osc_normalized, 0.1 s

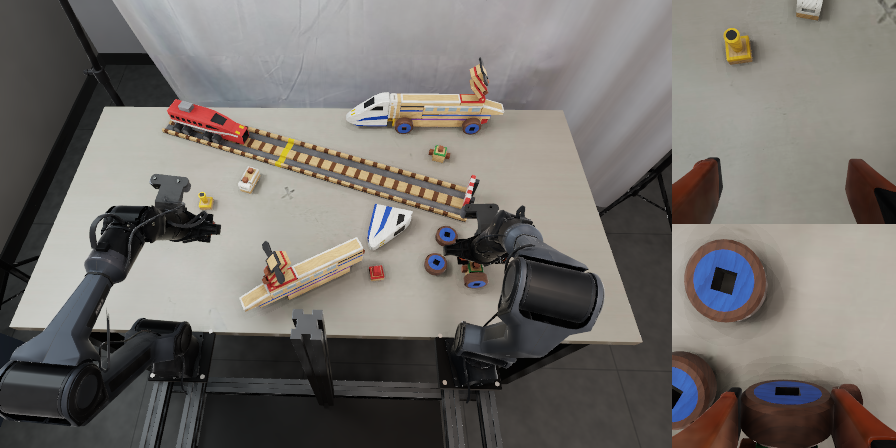R 225 -334 49, 24 1 -97, 4 -100 0, 51. L 230 277 162, 49 -5 -87, -11 -99 -1, 70. Camera -192 -49 903, 50 3 -86, 3 -100 -2

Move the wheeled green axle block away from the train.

[-0.010, -0.003, -0.015, -0.001, 0.003, -0.013, 0.24, 0.000, 0.000, 0.000, 0.000, 0.000, 0.000, -0.44]
